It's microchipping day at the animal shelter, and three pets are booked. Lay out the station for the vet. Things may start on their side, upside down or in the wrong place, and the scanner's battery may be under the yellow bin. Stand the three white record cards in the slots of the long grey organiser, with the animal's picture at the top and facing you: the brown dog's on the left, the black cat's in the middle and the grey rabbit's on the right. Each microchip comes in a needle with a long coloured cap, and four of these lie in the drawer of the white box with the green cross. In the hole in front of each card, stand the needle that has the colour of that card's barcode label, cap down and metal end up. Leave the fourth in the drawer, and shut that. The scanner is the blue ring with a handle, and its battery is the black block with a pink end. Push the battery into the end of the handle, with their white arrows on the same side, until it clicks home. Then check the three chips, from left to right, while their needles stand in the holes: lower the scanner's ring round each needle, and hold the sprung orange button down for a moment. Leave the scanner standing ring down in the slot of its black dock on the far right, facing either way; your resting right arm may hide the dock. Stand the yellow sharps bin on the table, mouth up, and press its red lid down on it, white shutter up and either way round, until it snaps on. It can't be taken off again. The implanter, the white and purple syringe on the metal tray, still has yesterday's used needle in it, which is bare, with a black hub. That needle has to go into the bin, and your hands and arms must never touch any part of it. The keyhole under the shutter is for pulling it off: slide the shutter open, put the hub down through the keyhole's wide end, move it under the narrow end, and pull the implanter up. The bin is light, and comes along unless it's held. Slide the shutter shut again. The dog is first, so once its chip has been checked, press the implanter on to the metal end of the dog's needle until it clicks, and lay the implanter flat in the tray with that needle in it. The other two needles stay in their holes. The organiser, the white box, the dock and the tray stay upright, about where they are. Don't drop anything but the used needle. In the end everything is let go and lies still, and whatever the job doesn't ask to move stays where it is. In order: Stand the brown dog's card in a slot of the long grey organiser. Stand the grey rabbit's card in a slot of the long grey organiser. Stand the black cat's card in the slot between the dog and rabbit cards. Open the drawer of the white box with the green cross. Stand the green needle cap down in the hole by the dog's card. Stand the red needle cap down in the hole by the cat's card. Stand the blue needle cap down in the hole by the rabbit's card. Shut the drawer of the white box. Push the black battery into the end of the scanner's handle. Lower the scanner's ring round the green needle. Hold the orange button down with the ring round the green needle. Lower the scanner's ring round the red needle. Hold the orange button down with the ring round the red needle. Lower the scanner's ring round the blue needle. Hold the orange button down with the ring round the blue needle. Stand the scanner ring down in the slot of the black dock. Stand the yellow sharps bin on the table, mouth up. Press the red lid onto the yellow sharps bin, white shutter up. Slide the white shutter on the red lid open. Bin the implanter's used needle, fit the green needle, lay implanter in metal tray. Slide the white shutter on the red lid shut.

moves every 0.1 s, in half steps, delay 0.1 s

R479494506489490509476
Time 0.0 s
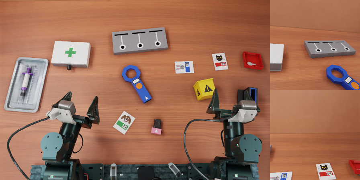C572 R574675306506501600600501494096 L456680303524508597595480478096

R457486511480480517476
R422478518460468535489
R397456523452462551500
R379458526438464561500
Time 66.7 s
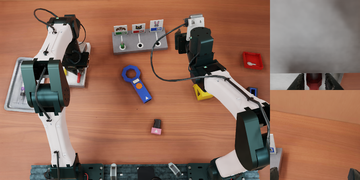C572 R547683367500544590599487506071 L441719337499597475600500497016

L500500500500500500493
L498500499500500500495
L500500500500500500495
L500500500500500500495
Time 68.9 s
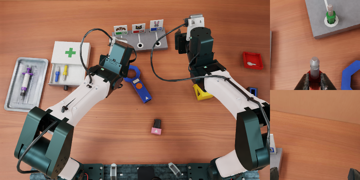C572 R547683367500544590599486506071 L479698345491571570598520493014

L564514554563480488500
L567536557553480484500
L562548566540482484500
L560550577533484486500
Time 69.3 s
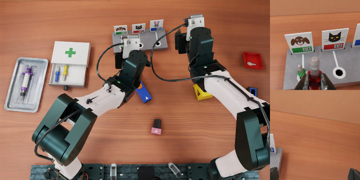C572 R547683367500544590599486506071 L494695358494534594600503506014

L552540575525488489500
L546534563518490491500
L533544536507494498500
L524554521500494503500
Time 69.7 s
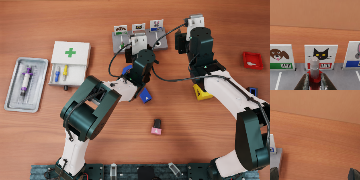C572 R547683367500544590599486506071 L500699368492523597599496510014

L516554509496496505500
L515546504496496505500
L515530504
L515522504
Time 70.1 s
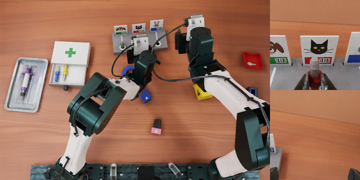C572 R547683367500544590599486506071 L500704369490524597599498510014

L515520504
L515522504
L515522504
L515522504
L512520502
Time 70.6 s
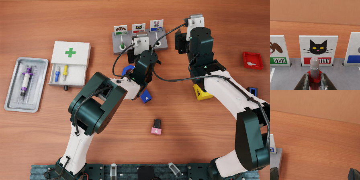C572 R547683367500544590599486506071 L501705370490524597599498511014

L504510501
hold
hold
hold
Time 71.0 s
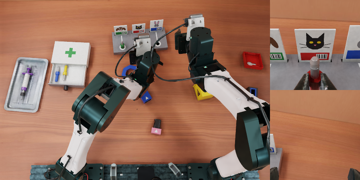C572 R547683367500544590599486506071 L502706370489524596599499512014

hold
hold
L501506496
L501508493
L501508493
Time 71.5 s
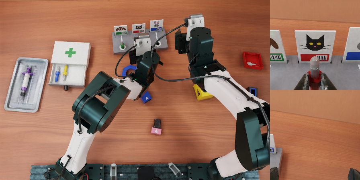C572 R547683367500544590599486506071 L502706370489523597599498512014

L501510493
L498510493
L498510493
L497510495
L498510493
L498510493
L497510495
L497510495
L495510496
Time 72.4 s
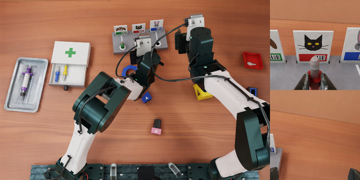C572 R547683367500544590599486506071 L503706370489523597599498512014

L497508497
L497504497
hold
hold
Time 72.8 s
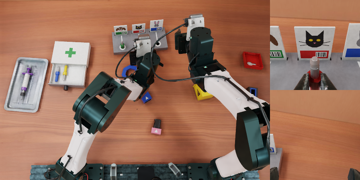C572 R547683367500544590599486506071 L502708369489524596599499512014

hold
hold
L500506500
L500516500496500502500
L500526500
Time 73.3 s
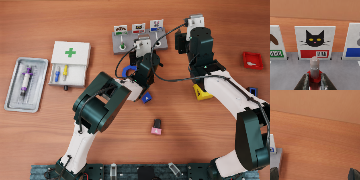C572 R547683367500544590599486506071 L502708369489524597599498512014

L502532501
L503532503
L503530505
L503526505
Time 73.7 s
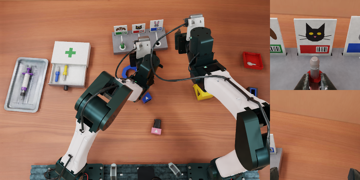C572 R547683367500544590599486506071 L502711369489524596599498512014

L502520504
L502510504
L502510504
L502508504
L502508504
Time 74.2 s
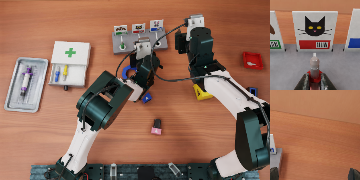C572 R547683367500544590599486506071 L502713369489525596599499512014

L502506504
L502502504
L502500504
hold
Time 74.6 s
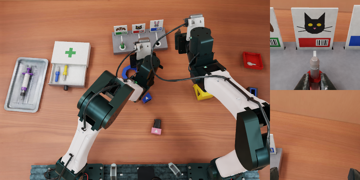C572 R547683367500544590599486506071 L502713369489525596599499512014

hold
hold
hold
L502500501500500500514
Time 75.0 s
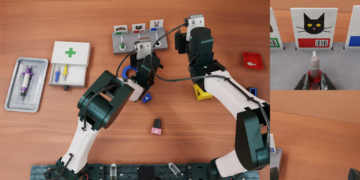C572 R547683367500544590599486506071 L502713369489525596599499512014

L502500501500500500509
hold
L502488501
L502486501
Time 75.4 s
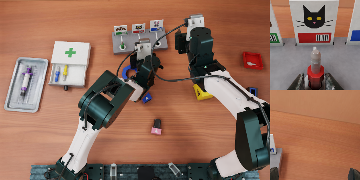C572 R547683367500544590599486506071 L502715369488527596599501512024

L502486501
L502486501
L505478478
L511470457504502498500
L506452440
L502432436507498495500
L478414455501494498500
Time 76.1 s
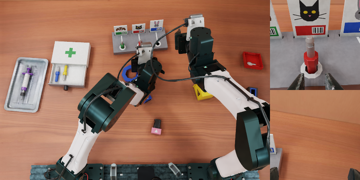C572 R547683367500544590599486506071 L505712362491527596600501509024

L452416470495490503500
L426428479484490513500
L411440482477490518500
L378460483464490524500
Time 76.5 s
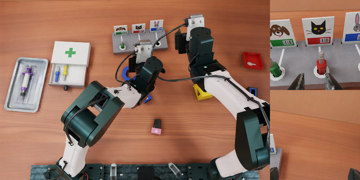C572 R547683367500544590599486506071 L497702359485535592599510512024

L364476482453492528500
L356484481440496525500
L358482485435498518500
L360472492434500504500
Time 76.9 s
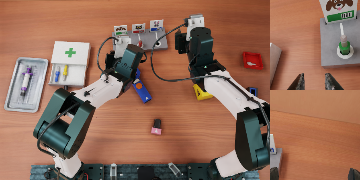C572 R547683367500544590599486506071 L474704353470561573594532512024

L359470493433500496500
L354476489430502483500
L354488487428502473500
L372512478428502465500
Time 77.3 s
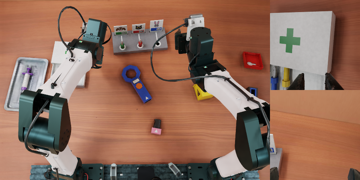C572 R547683367500544590599486506071 L441698349466588532594535503024

L388528471428504458500
L418536470444504455500
L437538475457504455500
L461546475467504462500
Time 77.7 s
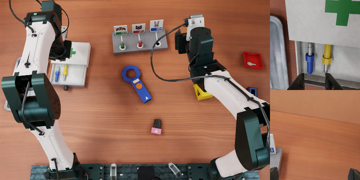C572 R547683367500544590599486506071 L423701343481598498598519498024

L474554478473504467500
L493560481482504475500
L503560484489504483500
L509554486495504488500
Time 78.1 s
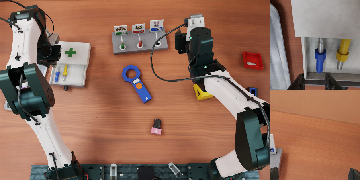C572 R547683367500544590599486506071 L416709340496599484600504497024

L509554484495504490500
L508552481494502492500
L507546482492502494500
L507542482494500495500
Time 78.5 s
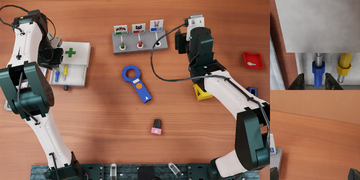C572 R547683367500544590599486506071 L417714340497599485600502496024

L506542484494500495500
L506536481492500494500
L504528483492500494500
L504526483494500495500
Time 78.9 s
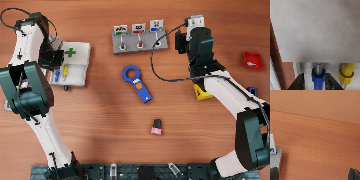C572 R547683367500544590599486506071 L417717340497599486600502496024

L504526483494500495500
L506524481492500494500
L504520483492500494500
L503518487494500495500
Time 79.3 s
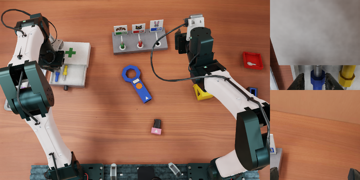C572 R547683367500544590599486506071 L417718339498599485600502496024

L503514490
L502508494
hold
hold
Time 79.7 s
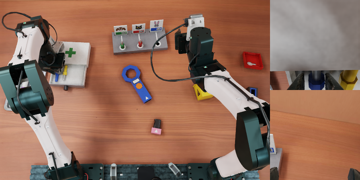C572 R547683367500544590599486506071 L418720338500599483600500496024

hold
R516492484499502502500 L500500500500500500486
R532482472496504502500 L500500500500500500486
R560476438489506501500 L499482504503500503493
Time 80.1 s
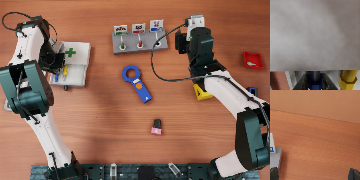C572 R548684366501546589599486506071 L418720338500599483600500496015

R579464410485508503500 L498462509506500502495
R577468403483506504500 L501432511506500502495
R565478411483504504500 L504402511507502504495
R544496430482500503500 L518376523522504508504
